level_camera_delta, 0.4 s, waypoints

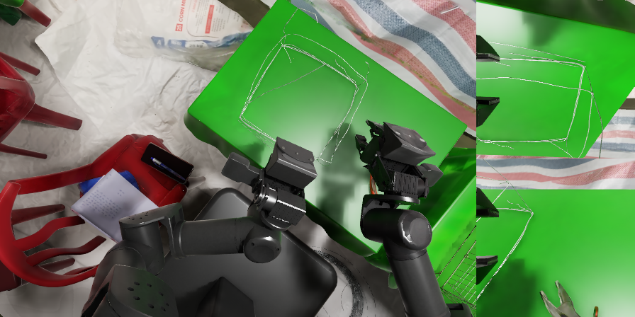R 340 776 153, -4 72 69, -30 65 -70, 40. L 105 752 98, 10 79 60, 39 -58 71, 39. Camera 872, 0 99 10, 100 0 0

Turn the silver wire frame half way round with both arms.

R514506512503497498501 L517506498495493500501
